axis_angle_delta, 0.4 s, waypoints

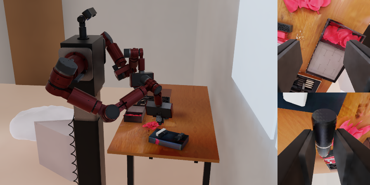R 481 -143 100, 8 49 -87, -98 17 1, 19. L 350 54 179, 3 -8 -100, -94 -34 0, 45. Camera 523 -1775 867, -10 93 -34, 99 11 0

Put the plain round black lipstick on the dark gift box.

right position: 5.8 -9.7 -1.7; rotation: 0.00 -0.03 -1.00 22.8; gripper: 0.8
left position: 0.0 0.0 0.0; rotation: -0.10 -0.48 -0.87 0.1; gripper: 4.5
